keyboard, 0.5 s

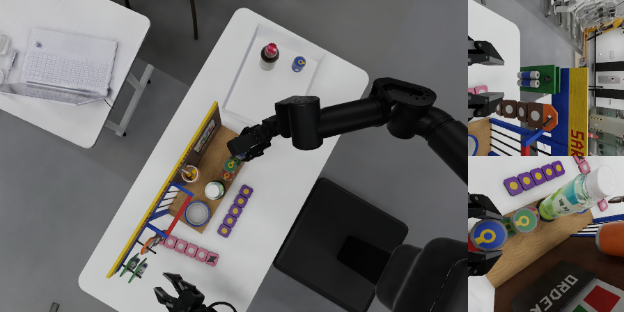R 25 1023 114, -44 87 -24, -49 -1 87, 44. L -197 925 -277, -77 45 45, 51 -1 86, 40. Camera 1151, 0 100 9, 100 0 0

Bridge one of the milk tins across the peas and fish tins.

R> f9 x20
